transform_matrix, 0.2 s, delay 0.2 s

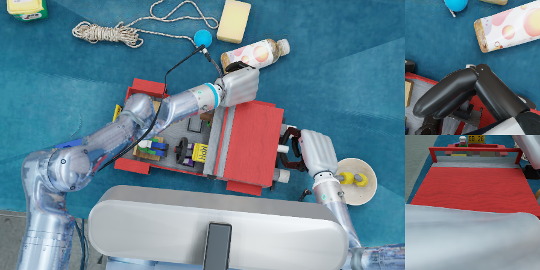R 378 -165 121, 3 86 -51, 100 -3 0, 16, tips -28 101 105, -50 114 132, -53 87 95, -55 85 65, -70 83 53. L 539 -23 115, 26 24 -94, 19 -96 -19, 17, tips 20 101 112, 43 111 135, 38 76 82, 48 74 63, 62 70 51. Camera 222 6 1112, 17 2 -99, 12 -99 0
right matrix: 0.018 0.999 0.029 0.378 0.505 -0.034 0.863 -0.165 0.863 0.000 -0.505 0.121; gripper: 0.016; thumb: -0.028 0.101 0.105; index: -0.050 0.114 0.132; middle: -0.053 0.087 0.095; ring: -0.055 0.085 0.065; little: -0.070 0.083 0.053
left matrix: 0.946 0.193 0.261 0.539 0.131 -0.963 0.236 -0.023 0.297 -0.189 -0.936 0.115; gripper: 0.017; thumb: 0.020 0.101 0.112; index: 0.043 0.111 0.135; middle: 0.038 0.076 0.082; ring: 0.048 0.074 0.063; little: 0.062 0.070 0.051

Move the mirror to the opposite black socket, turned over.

right matrix: 0.016 1.000 0.021 0.376 0.504 -0.026 0.863 -0.163 0.863 -0.003 -0.504 0.120; gripper: 0.000; thumb: -0.028 0.100 0.106; index: -0.050 0.113 0.131
left matrix: 0.942 0.206 0.264 0.558 0.137 -0.957 0.256 -0.016 0.305 -0.205 -0.930 0.115; gripper: 0.000
